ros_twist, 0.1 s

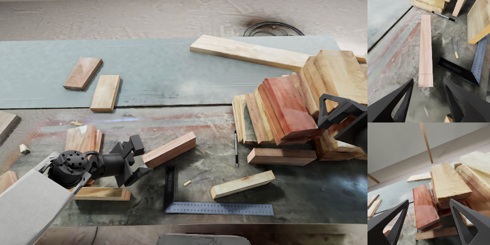R 456 -246 282, 94 0 -34, -11 -95 -31, 89. L 389 212 68, 33 -59 -74, -87 -50 1, 63. Camera 219 67 613, 49 5 -87, 4 -100 -4

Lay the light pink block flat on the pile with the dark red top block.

right_twist: {linear: {x: 0.000, y: 0.000, z: 0.000}, angular: {x: 0.00, y: 0.00, z: 0.00}}
right_gripper: {position: 0.089}
left_twist: {linear: {x: 0.023, y: -0.044, z: -0.063}, angular: {x: 0.00, y: 0.00, z: 0.00}}
left_gripper: {position: 0.061}
